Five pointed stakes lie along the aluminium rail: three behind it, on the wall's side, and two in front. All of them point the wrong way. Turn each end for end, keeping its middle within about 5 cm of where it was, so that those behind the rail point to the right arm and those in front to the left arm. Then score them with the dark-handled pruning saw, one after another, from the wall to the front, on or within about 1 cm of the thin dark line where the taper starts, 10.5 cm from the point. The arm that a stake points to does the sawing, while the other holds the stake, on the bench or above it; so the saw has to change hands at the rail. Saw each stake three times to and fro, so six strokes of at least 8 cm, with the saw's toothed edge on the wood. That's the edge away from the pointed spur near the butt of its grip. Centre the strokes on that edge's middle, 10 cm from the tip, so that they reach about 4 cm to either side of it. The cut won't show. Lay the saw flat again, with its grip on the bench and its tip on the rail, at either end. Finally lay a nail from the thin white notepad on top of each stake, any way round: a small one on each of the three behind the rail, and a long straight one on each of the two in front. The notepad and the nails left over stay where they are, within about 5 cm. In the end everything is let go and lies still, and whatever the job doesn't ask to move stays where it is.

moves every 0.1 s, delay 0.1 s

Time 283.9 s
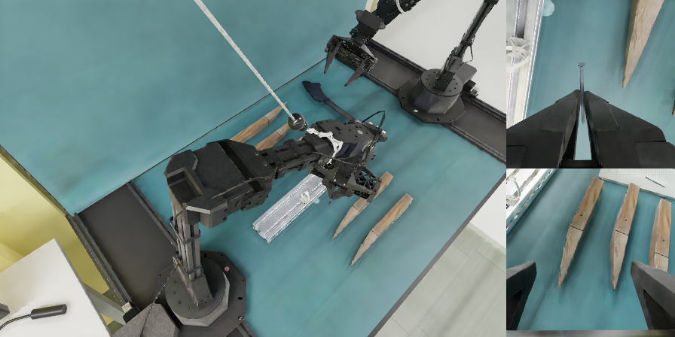C556 R555658442445531422416480551065 L546669349498600499585502447001

L541504485500512501499
L541504485500512500499
L540504486500512500499
L539504486500511500499
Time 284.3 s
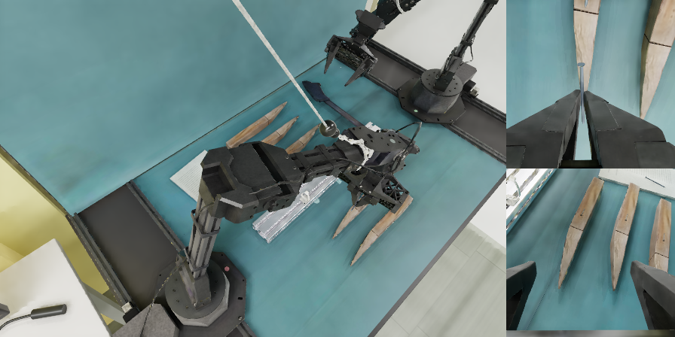C556 R555658442445531422416480551065 L559671345497600499577502436001

L535504487500509500499
L530504488500508500499
L524503490500507499499
L517506492500505499499
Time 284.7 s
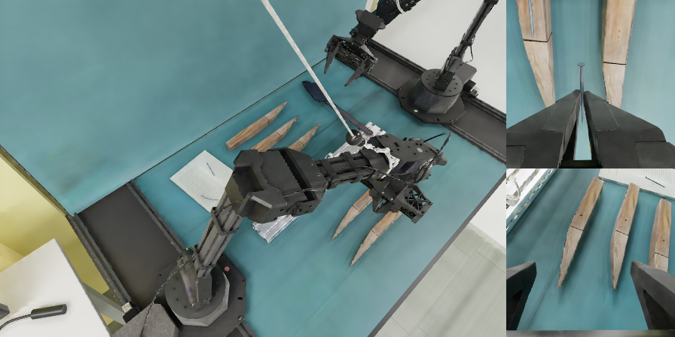C556 R555658442445531422416480551065 L571673342496600499570502429001

L512508494501503499499
L510508495
L509507495501502499499
L508506495
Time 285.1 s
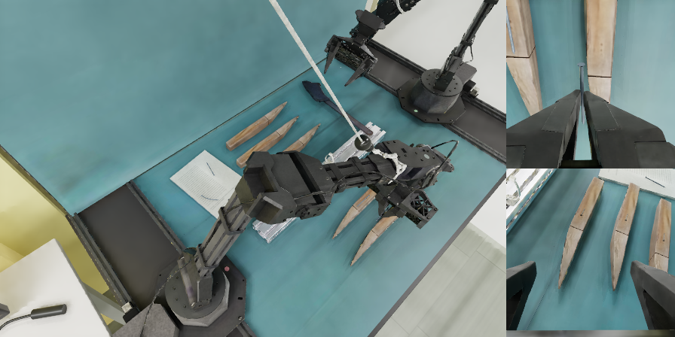C556 R555658442445531422416480551065 L574676341497600500568502426001

L506503496
L504504497
L503505497
L503506497
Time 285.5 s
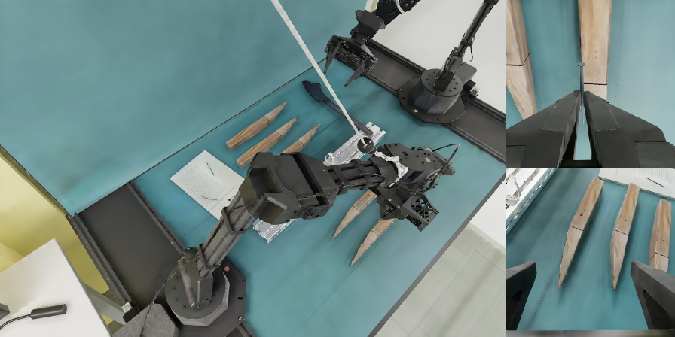C556 R555658442445531422416480551065 L575678341497600500567502426001

L502504497
L501503496
L500501496
L500501496
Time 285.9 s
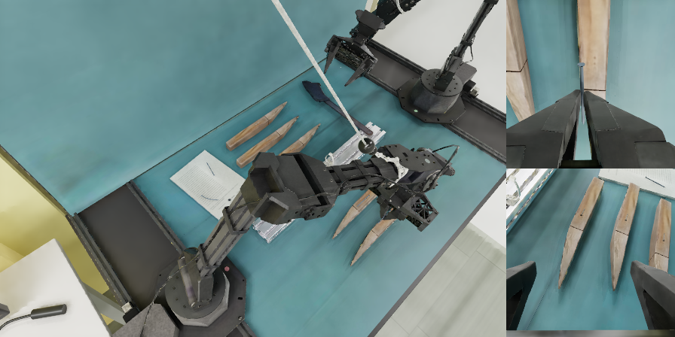C556 R555658442445531422416480551065 L576679341498600500567502426001

L499501496
L499501498
hold
hold
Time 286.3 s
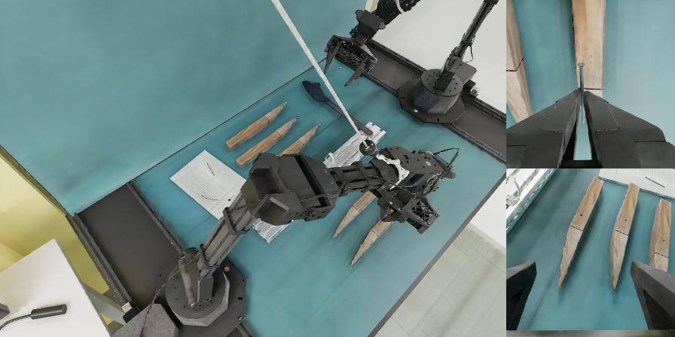C556 R555658442445531422416480551065 L576679340497600500566502425001

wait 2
L502506499
L504512498500501500499
L504511498
L502513499
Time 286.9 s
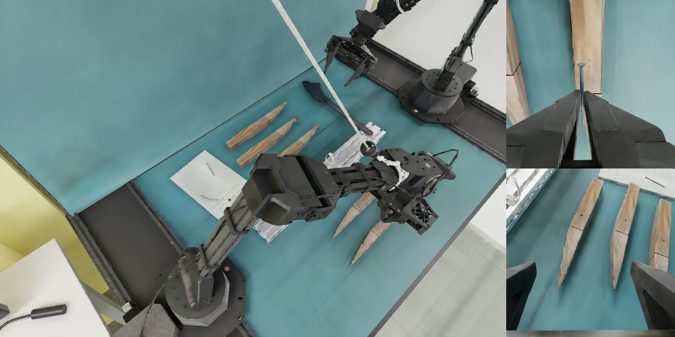C556 R555658442445531422416480551065 L577681340498600501566502425001

L501514500
L501514500
L501513500
L501511499
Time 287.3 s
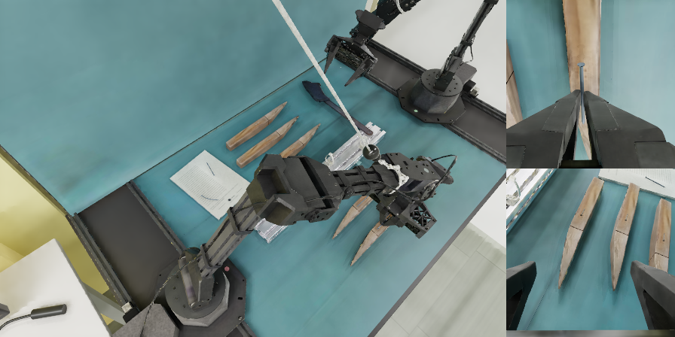C556 R555658442445531422416480551065 L577685340498600501566502425001

L500511499
L500511499
L500510500
L500507500
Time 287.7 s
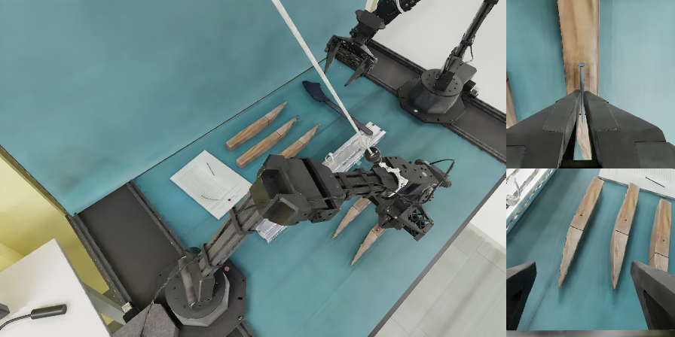C556 R555658442445531422416480551065 L577687340498600501566502425001

L500504500
L499504500
L499504500
L499502500
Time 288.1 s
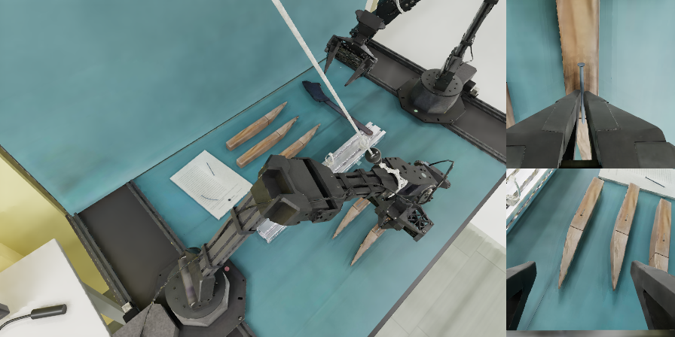C556 R555658442445531422416480551065 L577688340498600501566502425001

L499502500
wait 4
L500500500499500500514
L500500500499500500510
L500499500500500500507
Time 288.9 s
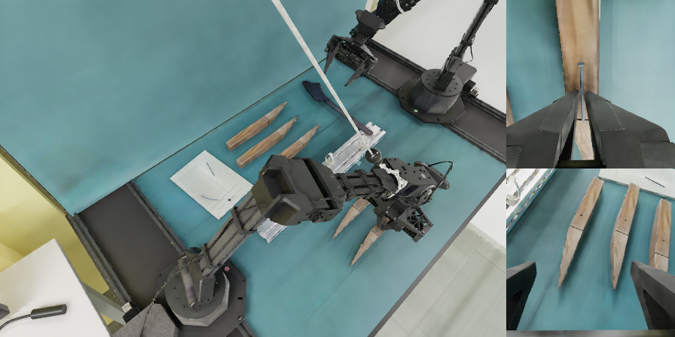C556 R555658442445531422416480551065 L577689339497600500566502425007

hold
L500495501
L500493501
L501485501
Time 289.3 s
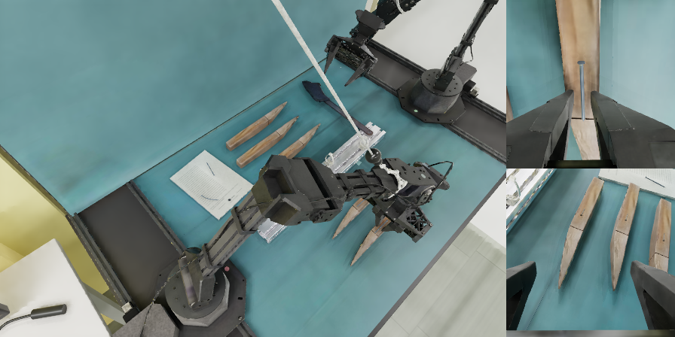C556 R555658442445531422416480551065 L577689339496600500566502425011

L502477501
L501469503502501494500
L498463504504502490500
L491463505506504485500
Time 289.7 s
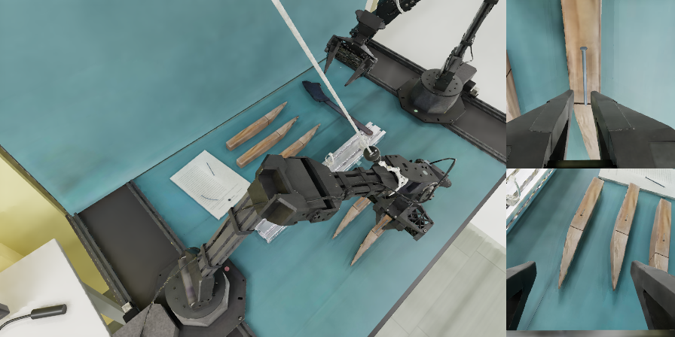C556 R555658442445531422416480551065 L576684339497600500565502424011

L486465508508505481500
L483466511510504479500
L482467511510504479500
L482469510511504480500
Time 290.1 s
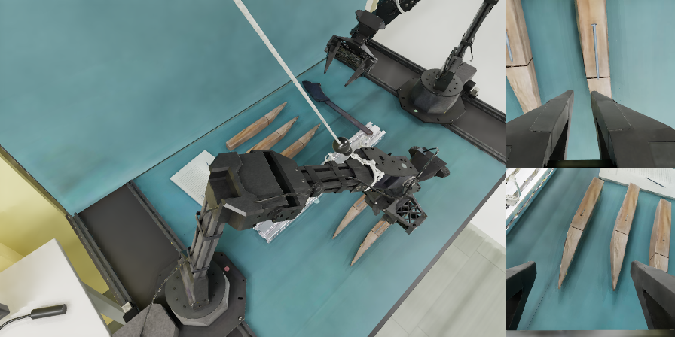C556 R555658442445531422416480551065 L572673340518598509559496420011

L481471510512504480500
L482472509513503480500
L482472509513503480500
L483473509513503481500
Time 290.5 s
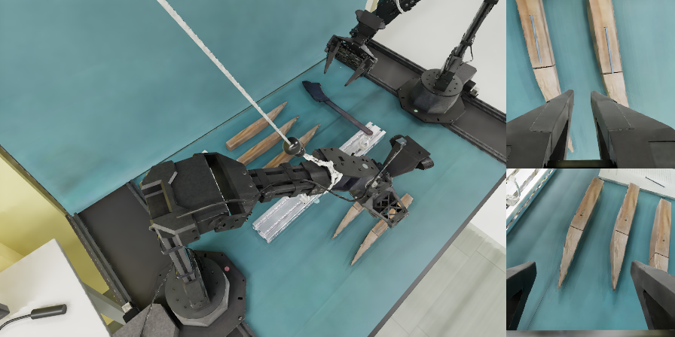C556 R555658442445531422416480551065 L565663342542589520553494415011

L482474510514502482500
L483475509514501483500
L483477509514501484500
L488483507511501488500
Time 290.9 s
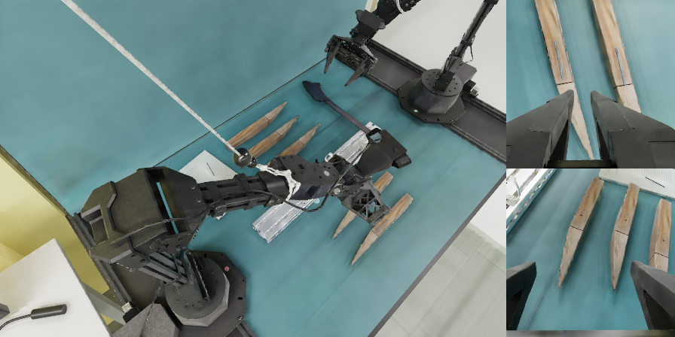C556 R555658442445531422416480551065 L560654345560573531549498413011

L491488507508500491500
L496496505504499496500
L499499504
L499502504
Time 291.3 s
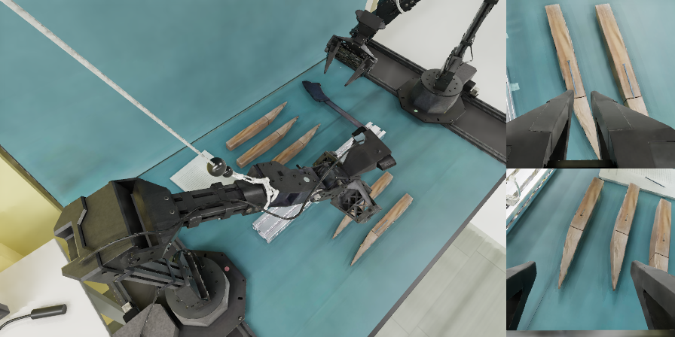C556 R555658442445531422416480551065 L557649346567564537547501412011

L500502503
L500502503
L500502503
L500502502
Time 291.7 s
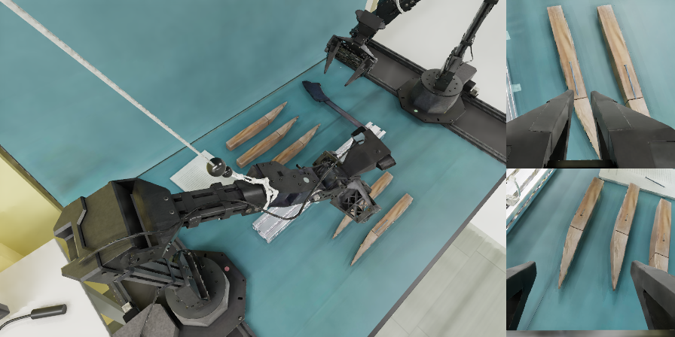C556 R555658442445531422416480551065 L557649346567564537548501412011

L500502501
hold
hold
L500500500499500500540
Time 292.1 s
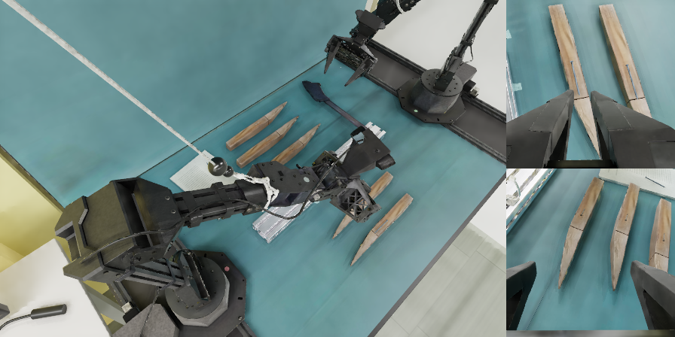C556 R555658442445531422416480551065 L557650346567564538548501412011

L500500500500500500540
L500500500500500500540
L501500500500501500521
L501500499500501500509
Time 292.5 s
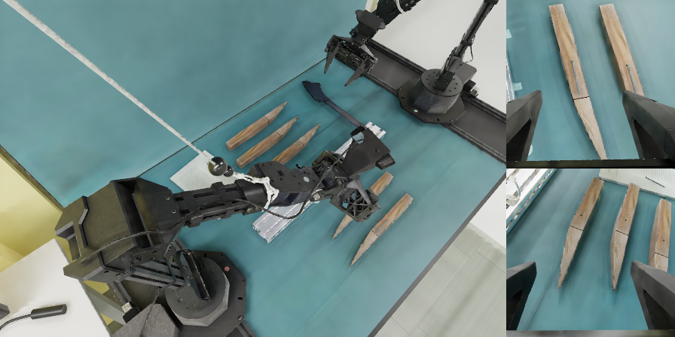C556 R555658442445531422416480551065 L557650346567564537548501412060

hold
hold
hold
hold
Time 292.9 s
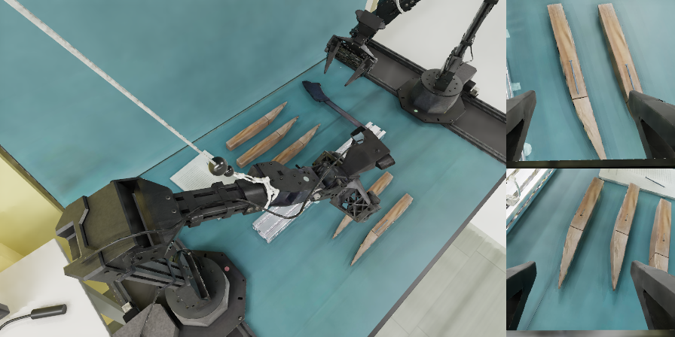C556 R555658442445531422416480551065 L557650346567564537548501412064

hold
hold
hold
hold
